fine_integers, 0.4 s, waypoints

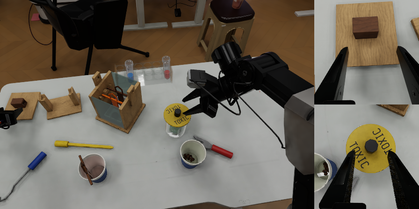R 396 -129 158, 13 70 -70, 98 -18 0, 41. L 535 455 64, 79 -10 -60, -14 -99 -2, 62. Camera 74 13 688, 54 -9 -84, -16 -99 0
39559,-12880,15793,-19387,-16095,-8090,4149,53542,45509,6382,27610,-2142,13835,6156

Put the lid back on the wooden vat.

39564,-12877,15790,-19388,-16096,-8090,4178,55563,46140,5828,27127,-1508,14712,6240
